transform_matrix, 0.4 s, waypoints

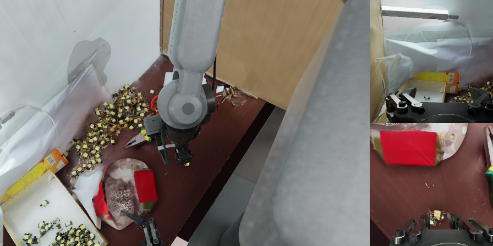R 270 -63 41, 2 2 -100, 68 -73 0, 30. L 292 191 218, 94 -15 -31, -16 -99 -2, 89. Camera 122 195 842, 21 -40 -89, -89 -46 0
right matrix: 0.732 0.681 0.021 0.270 0.681 -0.732 0.018 -0.063 0.028 0.001 -1.000 0.041; gripper: 0.030
left matrix: 0.299 -0.159 0.941 0.292 -0.064 -0.987 -0.146 0.191 0.952 -0.016 -0.306 0.218; gripper: 0.089

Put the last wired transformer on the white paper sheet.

right matrix: 0.732 0.681 0.017 0.269 0.680 -0.733 0.018 -0.062 0.025 -0.002 -1.000 0.021; gripper: 0.026
left matrix: 0.299 -0.159 0.941 0.292 -0.064 -0.987 -0.146 0.191 0.952 -0.017 -0.305 0.218
